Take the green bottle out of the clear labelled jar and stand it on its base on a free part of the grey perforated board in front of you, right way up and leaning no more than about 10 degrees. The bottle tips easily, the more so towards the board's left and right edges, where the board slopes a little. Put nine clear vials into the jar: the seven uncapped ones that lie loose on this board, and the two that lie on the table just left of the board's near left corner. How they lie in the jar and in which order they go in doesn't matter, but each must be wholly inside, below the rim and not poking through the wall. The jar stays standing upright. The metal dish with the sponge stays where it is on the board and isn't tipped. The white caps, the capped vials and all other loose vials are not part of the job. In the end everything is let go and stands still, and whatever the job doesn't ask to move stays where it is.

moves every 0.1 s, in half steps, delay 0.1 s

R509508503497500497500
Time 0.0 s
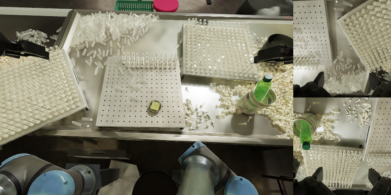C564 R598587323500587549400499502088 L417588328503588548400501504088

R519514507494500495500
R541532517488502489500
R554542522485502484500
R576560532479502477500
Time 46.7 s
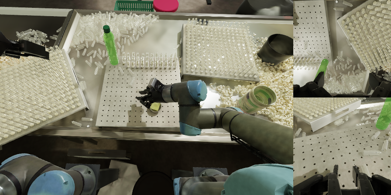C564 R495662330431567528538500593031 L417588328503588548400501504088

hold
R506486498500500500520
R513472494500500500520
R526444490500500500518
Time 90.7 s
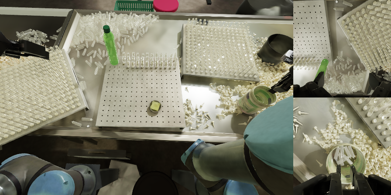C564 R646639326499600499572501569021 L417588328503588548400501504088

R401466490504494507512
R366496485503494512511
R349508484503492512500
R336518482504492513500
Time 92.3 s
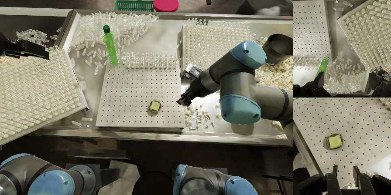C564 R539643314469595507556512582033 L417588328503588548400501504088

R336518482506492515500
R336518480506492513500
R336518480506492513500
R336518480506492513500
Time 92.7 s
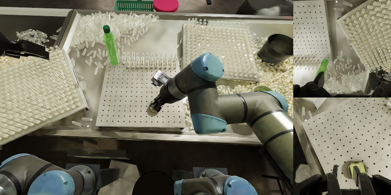C564 R509646311461592510551513585033 L417588328503588548400501504088

R338516481506492513500
R336514482506492513500
R336514482506492513500
R336516480506492515500
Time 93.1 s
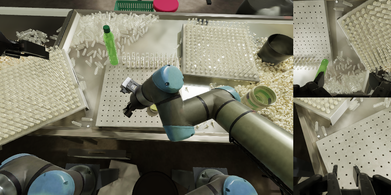C564 R480649308453588511545513588033 L417588328503588548400501504088

R337516479508494512500
R338516481508494512500
R336516482508494512500
R341516482508492512500
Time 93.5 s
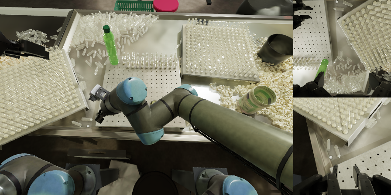C564 R454651305447584513541513590033 L417588328503588548400501504088

R344516481508492512500
R366526485507494510500
R383538486505496509500
R420564490504498505500
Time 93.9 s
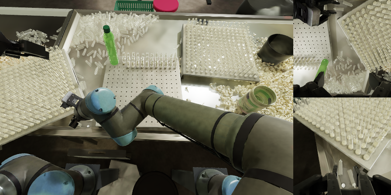C564 R426654302440578514536511593033 L417588328503588548400501504088

R441580492503498503500
R472586498
R485576498
R498554501
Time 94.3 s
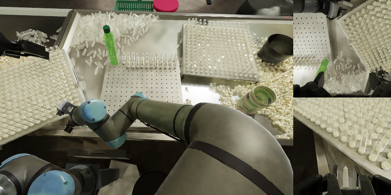C564 R414669301437576515534510593033 L417588328503588548400501504088

R501540498
R500520500
R500510500
hold
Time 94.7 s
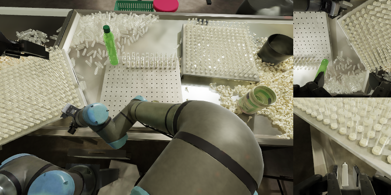C564 R413675301437576515534510593033 L417588328503588548400501504088

hold
hold
R498510499500500500492
R494522500500500500492
R488536501500500500493
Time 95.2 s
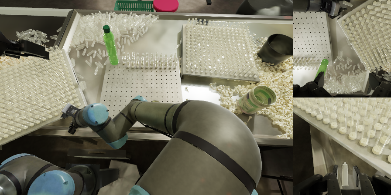C564 R413676301437577515534510593028 L417588328503588548400501504088

R484544503
R486540502
R490532501
R494522500
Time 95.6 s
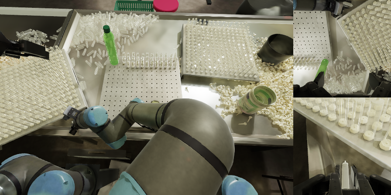C564 R411683301437577515534510593025 L417588328503588548400501504088

R496520499
R498510501
R498504501
R498500501500500500475
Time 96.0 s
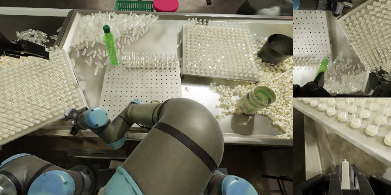C564 R410686301437577515534510593025 L417588328503588548400501504088

R500500500500500500475
R500502500500500500477
R500502500500500500486
R500502500500500500486
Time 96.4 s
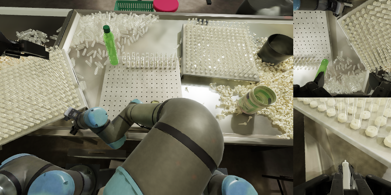C564 R410686301437576515534510593014 L417588328503588548400501504088

R502502499500500500486
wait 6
R504490499
R506478498
R512452497
R516434497
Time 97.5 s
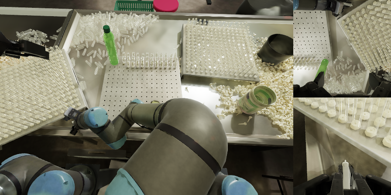C564 R411684301437577515534510593014 L417588328503588548400501504088

R516432497
R514440498
R510456497
R508466500
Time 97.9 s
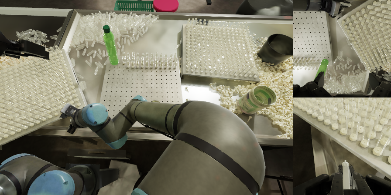C564 R413673300437577515534510593014 L417588328503588548400501504088

R502484501
R501490502
hold
hold
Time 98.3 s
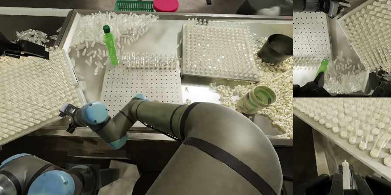C564 R414671300437577515534510593014 L417588328503588548400501504088

hold
hold
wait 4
R502484501
R506470500
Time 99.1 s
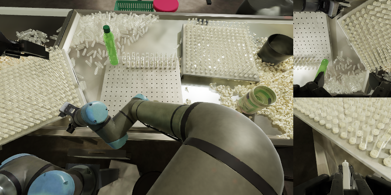C564 R414670300437576515534510593014 L417588328503588548400501504088

R526440503
R541426505499500498490
R576426509498500494490
R597442509498500492490
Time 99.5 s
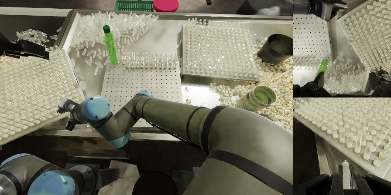C564 R418661301437577515534510593014 L417588328503588548400501504088

R633464513497500488490
R648476515497500488490
R661484517496500487490
R661486517496500487490
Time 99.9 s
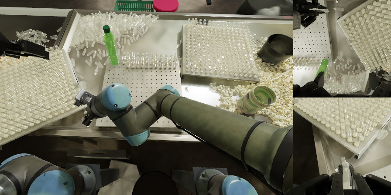C564 R443652303443581513535510593014 L417588328503588548400501504088

R664484518498500486490
R664486518498500486490
R663484516498500486490
R661486517496500487490
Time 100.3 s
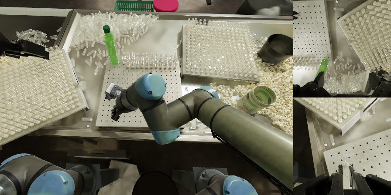C564 R472649307450586512536508593014 L417588328503588548400501504088

R661486517496500487490
R661486517496500487490
R663486516496500487490
R663486516496500487490
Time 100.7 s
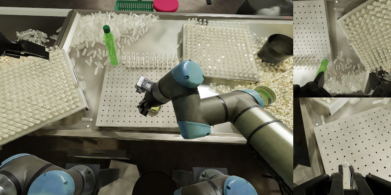C564 R501646310458590510537507593014 L417588328503588548400501504088

R664486518495500485490
R662484519497500484490
R664484518498500486490
R664484518498500486490
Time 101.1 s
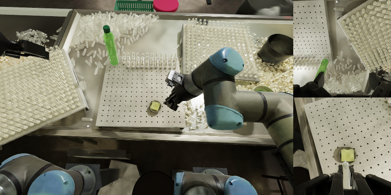C564 R531644313466594507537506593014 L417588328503588548400501504088

R664484518496500487490
R664484518495500485490
R664484518496500487490
R664484518498498486490
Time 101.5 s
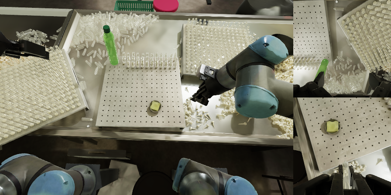C564 R561641316474597506538505593014 L417588328503588548400501504088

R664484518498498486490
R663486516496500487490
R663486516496500487490
R663486516496500487490
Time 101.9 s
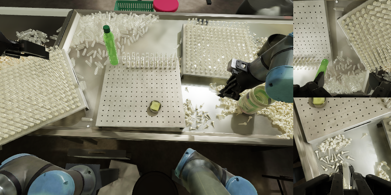C564 R590638320483598504538503593014 L417588328503588548400501504088

R664484518496500487490
R664484518496500487490
R658486518496500487490
R651486516496500487490
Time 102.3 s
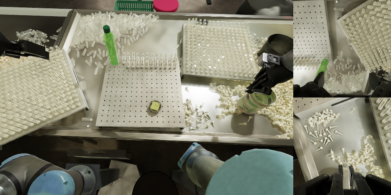C564 R620634323491600502538502593014 L417588328503588548400501504088

R630500516497500488490
R614514512497500490490
R582548509498500492490
R562568507
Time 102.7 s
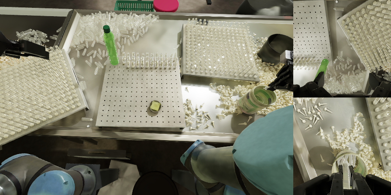C564 R642635326498600500538501593014 L417588328503588548400501504088

R530594504
R515604500
R501598498
R501582498
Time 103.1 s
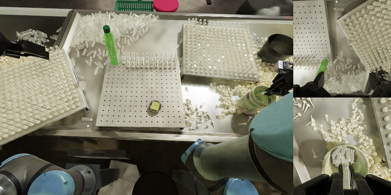C564 R648651326500600500538500592014 L417588328503588548400501504088

R500566500
R500562500
R499548498
R498538499
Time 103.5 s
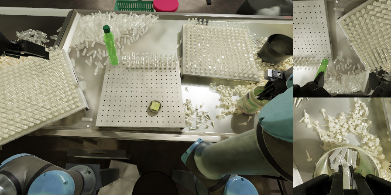C564 R649662326499600500538500592014 L417588328503588548400501504088

R499520498
R500512500
hold
hold
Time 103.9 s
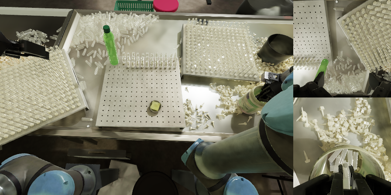C564 R648666326499600500538501592014 L417588328503588548400501504088

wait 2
R499502498499500498514
R498502499499500498507
R498500499500500500507
hold
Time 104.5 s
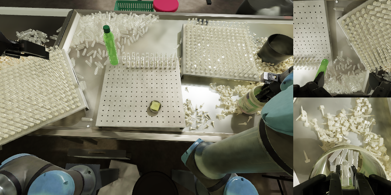C564 R648666326500600499538501592021 L417588328503588548400501504088

R500484500
R501468502
R502432501
R500410500
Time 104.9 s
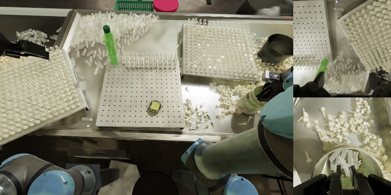C564 R648663326500600499538501592020 L417588328503588548400501504088

R498384501
R496378499
R477390499
R458412498500498500500
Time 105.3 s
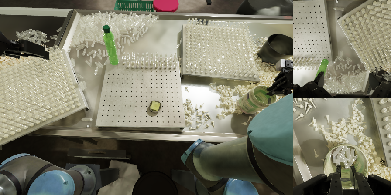C564 R648646326500600499538501592020 L417588328503588548400501504088

R423448494501496502510
R402468493501496504510
R367496489502494506509
R350510488502494506500
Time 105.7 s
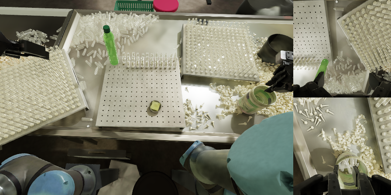C564 R634634325498600500536501593030 L417588328503588548400501504088

R337518484502494506500
R337518484502494506500
R337516484502494506500
R337518484500494506500
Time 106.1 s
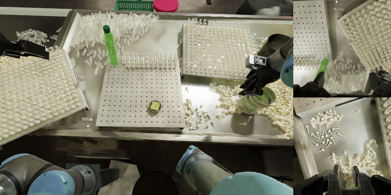C564 R605637322495600500533501595030 L417588328503588548400501504088

R337518484500494506500
R337518484500494506500
R337518484502494506500
R337518485502494506500
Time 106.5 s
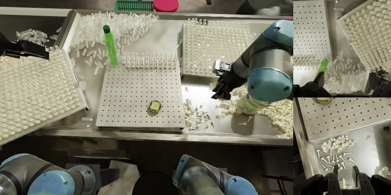C564 R576640319491600500529502596030 L417588328503588548400501504088

R337518485502494506500
R335518484502494506500
R337518484502494506500
R337518484502494508500
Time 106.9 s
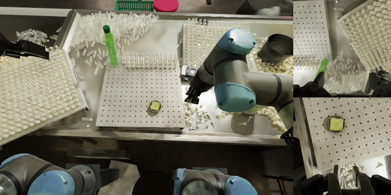C564 R550642317488599501526502597030 L417588328503588548400501504088

R337518484502494508500
R337518484502494506500
R337516485502494506500
R337516485500494506500
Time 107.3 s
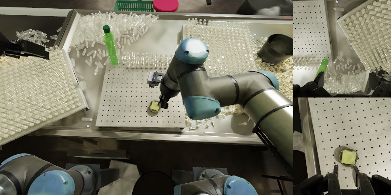C564 R521646314484599502522502598030 L417588328503588548400501504088

R337516485502494506500
R337518484502494506500
R337518484502494506500
R337518485502494506500
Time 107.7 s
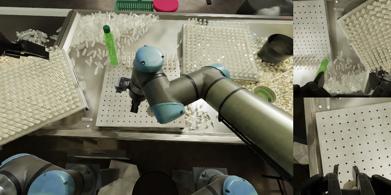C564 R488649311480598502518501598030 L417588328503588548400501504088

R335516486502494506500
R337516485502494506500
R341516484502494506500
R343518484502494506500
